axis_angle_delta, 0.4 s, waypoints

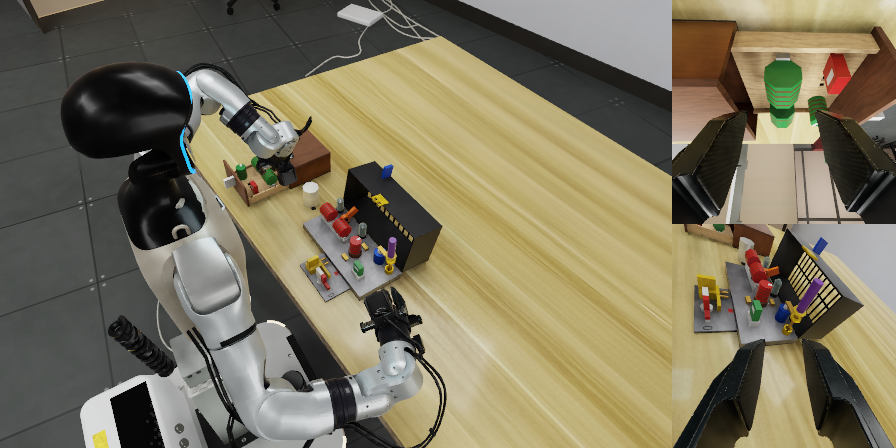R 266 -175 120, 44 84 -32, 87 -30 41, 27. L 248 274 82, -2 51 -86, -100 -5 -1, 48. Camera -16 -480 790, 33 56 -76, 86 -51 0

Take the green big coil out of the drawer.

right position: 0.0 0.0 0.0; gripper: 2.7
left position: -0.3 1.8 -3.8; rotation: -0.66 0.68 -0.32 0.3; gripper: 4.2
